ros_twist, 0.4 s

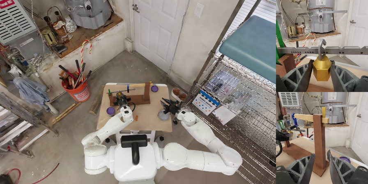R 433 -221 238, 75 59 -28, 62 -79 -1, 21. L 543 121 141, 92 29 -26, 31 -95 0, 32. Camera -99 3 1283, 50 -3 -86, -3 -100 2

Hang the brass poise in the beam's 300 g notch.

right_twist: {linear: {x: 0.000, y: 0.000, z: 0.000}, angular: {x: 0.00, y: 0.00, z: 0.00}}
right_gripper: {position: 0.021}
left_twist: {linear: {x: 0.001, y: -0.001, z: -0.014}, angular: {x: 0.00, y: 0.00, z: 0.00}}
left_gripper: {position: 0.000}
